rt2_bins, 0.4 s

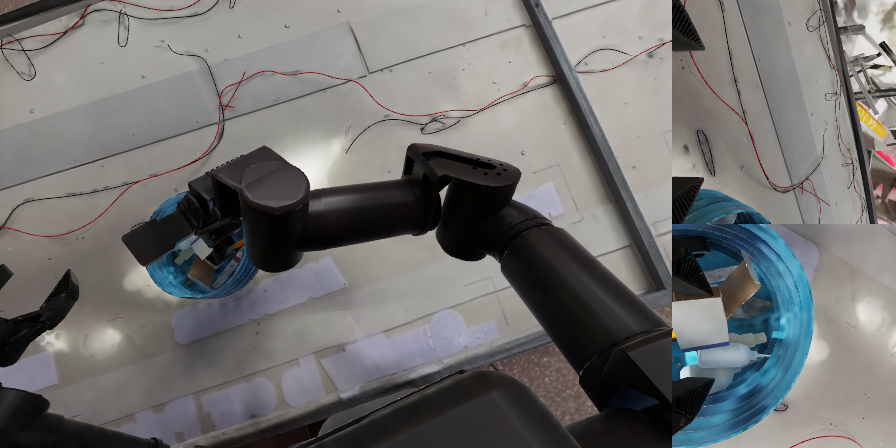R 349 211 85, -2 47 -88, 94 30 14, 73. L 371 442 156, 74 -30 -60, -37 -93 1, 103. Camera 206 -7 755, 14 -5 -99, -30 -95 0

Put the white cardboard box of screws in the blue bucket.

0 128 125 134 128 128 128 76 128 128 128 128 128 128 0
